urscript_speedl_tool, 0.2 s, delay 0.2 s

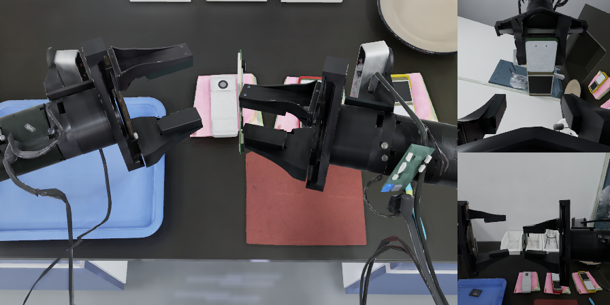R 21 433 212, -96 10 27, -2 -96 29, 41. L -49 435 243, 92 6 38, 5 96 -28, 71. Camera 854, -1 93 38, 100 1 0

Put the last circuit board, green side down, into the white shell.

speedl(in_tool([0.001, 0.000, 0.001, 0.00, 0.00, 0.00]), a=5) # right
rq_move(255) # right
speedl(in_tool([0.000, 0.000, 0.000, 0.00, 0.00, 0.00]), a=5) # left
rq_move(36) # left
